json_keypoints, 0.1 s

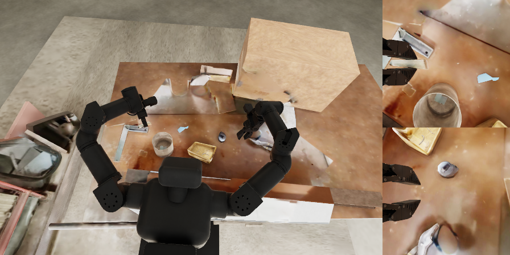R 490 -362 127, -3 14 -99, 22 -97 -14, 36. L 509 282 169, 0 0 -100, -87 -50 0, 20. Camera -150 -45 1297, 51 2 -86, 8 -100 2
{"right": {"points": [493.8, -378.4, 246.1, 484.2, -335.0, 131.3, 496.4, -388.6, 123.4]}, "left": {"points": [509.4, 281.4, 288.8, 492.1, 272.2, 168.8, 526.4, 291.8, 168.8]}}

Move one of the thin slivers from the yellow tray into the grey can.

{"right": {"points": [485.7, -350.5, 243.6, 473.0, -313.7, 127.7, 490.3, -357.0, 121.6]}, "left": {"points": [509.2, 281.3, 288.6, 500.6, 276.7, 168.6, 518.0, 286.6, 168.6]}}
